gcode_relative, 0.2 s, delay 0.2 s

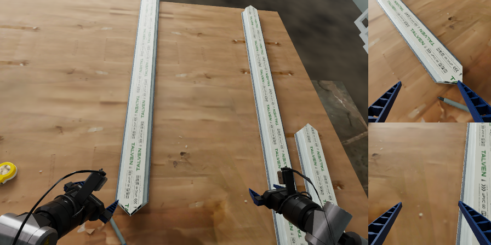R 391 -243 104, 64 13 -76, 13 -99 -6, 100. L 394 317 136, 56 -44 -71, -63 -78 -2, 100. Camera 145 203 941, 53 -18 -83, -9 -98 15

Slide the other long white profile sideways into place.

T1 G91 G1 X-5.0 Y-44.0 Z-18.0 A-0.6 B0.7 C-4.0 S101.0
T2 G91 G1 X-39.4 Y16.1 Z5.9 A-0.2 B0.5 C-4.3 S100.8
